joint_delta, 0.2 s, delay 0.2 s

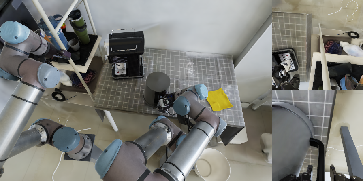R joints 50 -131 148 -83 -57 -136, 254 -153 130, 10 64 -76, -100 4 -9, 37. L joints 72 -126 113 -101 -82 -15, 371 363 397, 43 1 -90, 2 100 1, 88. Camera -160 -89 1030, 49 6 -87, 7 -100 -3

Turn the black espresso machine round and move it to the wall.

R459501477546482456499 L458488501517517461500
